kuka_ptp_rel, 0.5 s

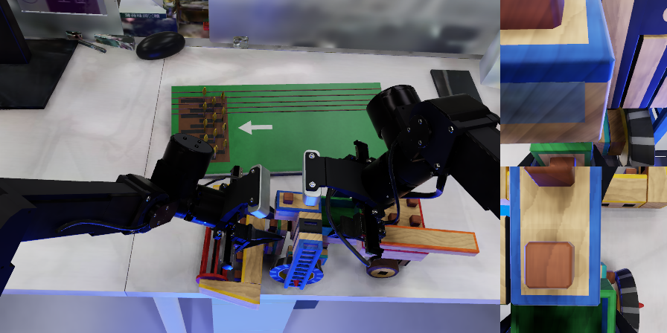R joints 19 99 86 -67 -21 -69, 310 -126 131, -1 39 -92, 100 0 -1, 52. L joints -32 108 58 12 51 34, 310 -43 82, 0 -92 -39, -100 0 -1, 31. Camera -10 8 700, 57 0 -82, 7 -100 5

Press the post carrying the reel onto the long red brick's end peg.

R: PTP_REL {A1 1.16, A2 -0.01, A3 0.14, A4 0.87, A5 -2.69, A6 0.14}
R: GRIP(11.3)
L: PTP_REL {A1 -2.20, A2 0.83, A3 1.14, A4 0.86, A5 -1.26, A6 -1.57}
L: GRIP(0.0)
